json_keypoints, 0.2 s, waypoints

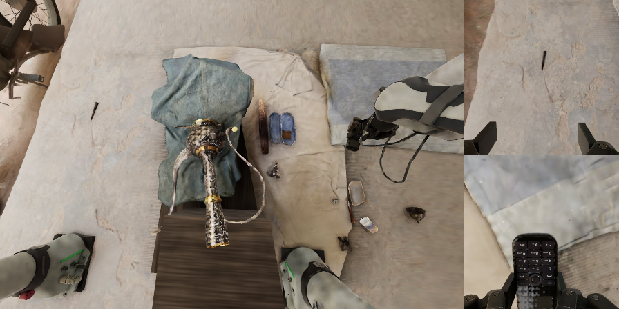R 515 -678 84, -13 -1 -99, -31 -95 5, 46. L 353 525 390, 47 0 -88, 1 -100 1, 88. Camera 298 -197 685, 20 3 -98, 5 -100 -2
{"right": {"points": [531.0, -677.3, 203.2, 525.3, -646.6, 82.7, 504.6, -709.4, 85.9]}, "left": {"points": [295.9, 525.6, 496.0, 353.2, 471.2, 390.8, 352.2, 578.9, 389.8]}}

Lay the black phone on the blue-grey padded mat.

{"right": {"points": [577.4, -704.1, 186.7, 566.2, -686.3, 67.8, 558.3, -711.2, 67.7]}}
